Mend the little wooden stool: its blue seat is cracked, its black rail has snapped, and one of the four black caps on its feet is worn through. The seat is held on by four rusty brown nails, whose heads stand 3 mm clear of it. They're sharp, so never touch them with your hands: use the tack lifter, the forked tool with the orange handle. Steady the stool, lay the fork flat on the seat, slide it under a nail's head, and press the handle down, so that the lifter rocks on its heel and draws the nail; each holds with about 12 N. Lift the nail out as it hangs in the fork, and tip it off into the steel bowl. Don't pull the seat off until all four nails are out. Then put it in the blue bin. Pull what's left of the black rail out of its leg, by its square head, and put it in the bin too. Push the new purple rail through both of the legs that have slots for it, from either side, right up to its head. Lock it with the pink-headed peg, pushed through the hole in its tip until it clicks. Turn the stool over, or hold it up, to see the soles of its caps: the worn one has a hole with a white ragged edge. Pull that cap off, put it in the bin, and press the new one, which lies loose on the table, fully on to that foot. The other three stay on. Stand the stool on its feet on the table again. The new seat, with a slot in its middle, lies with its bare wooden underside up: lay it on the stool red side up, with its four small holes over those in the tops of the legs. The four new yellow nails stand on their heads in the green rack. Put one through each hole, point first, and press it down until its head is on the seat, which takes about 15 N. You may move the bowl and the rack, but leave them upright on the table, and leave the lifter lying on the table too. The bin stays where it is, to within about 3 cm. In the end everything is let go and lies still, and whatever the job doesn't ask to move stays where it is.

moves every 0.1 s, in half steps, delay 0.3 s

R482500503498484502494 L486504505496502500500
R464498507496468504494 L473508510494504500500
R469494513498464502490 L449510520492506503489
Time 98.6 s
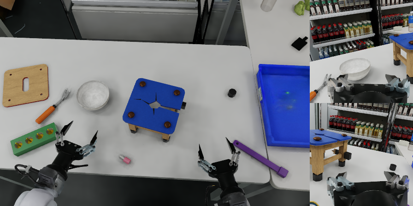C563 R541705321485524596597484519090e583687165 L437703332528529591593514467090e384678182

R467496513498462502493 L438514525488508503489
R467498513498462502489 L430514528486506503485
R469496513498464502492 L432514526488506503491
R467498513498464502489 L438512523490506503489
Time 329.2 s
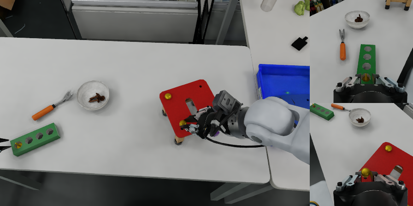C563 R515684325449581530550499587022e613580254 L371709317561570536551500414025e353611221

R504514502
R504514502
R502510502
R502506502
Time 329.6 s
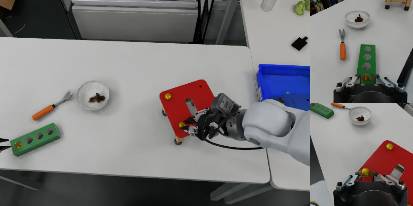C563 R515687325449581530550499587022e611579255 L371709317561570536551500414025e353611221

hold
hold
hold
hold
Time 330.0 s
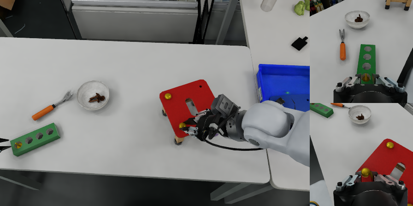C563 R515689325449581530550499587022e611580256 L371709317561570536551500414025e353611221

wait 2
R500510500
R500520500
R504524496
R505522494498500498490
R507520493496500498490
R509526489494502497490
R509524489496502496490
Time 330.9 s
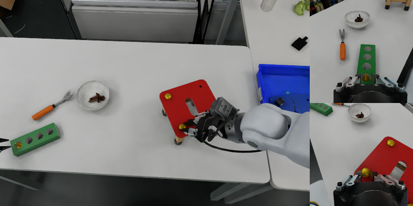C563 R515692325449581530550498587022e611581257 L371709317561570536551500414025e353611221

R509518489
R504506496498500498514
R500498500500500500508
R500496500500500500507
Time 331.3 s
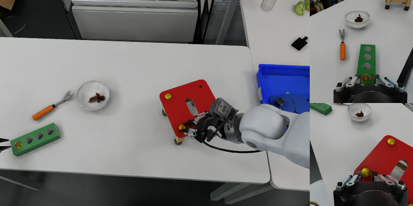C563 R515693325450581530550499587022e611581258 L371709317561570536551500414025e353611221

R498494498
R500480500 L506514503
R502466500 L513526509
R500470504500500502482 L517532513
